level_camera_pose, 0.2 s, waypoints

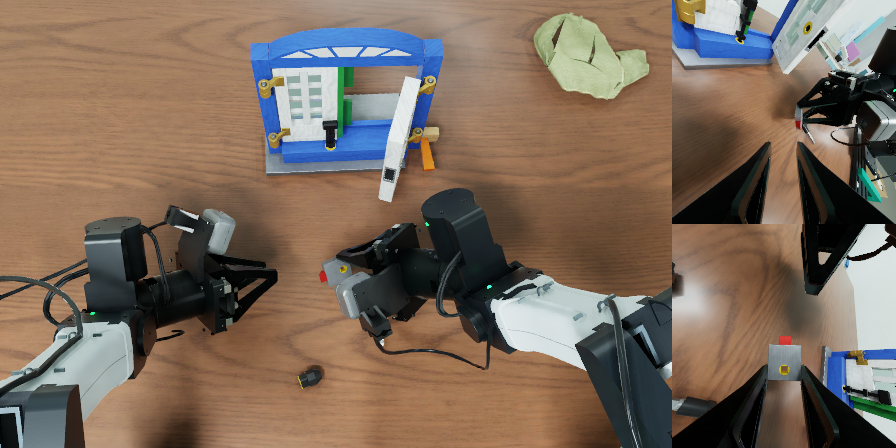R 18 839 248, -78 58 23, -26 -64 72, 32. L -90 813 233, 82 44 37, 57 -60 -56, 25. Camera 901, 0 94 34, 100 0 0
R505710312422558523474436572032 L478703308582544537557440444025

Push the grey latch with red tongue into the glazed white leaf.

R502710311418553522472429565000 L479704306586540533552439440024
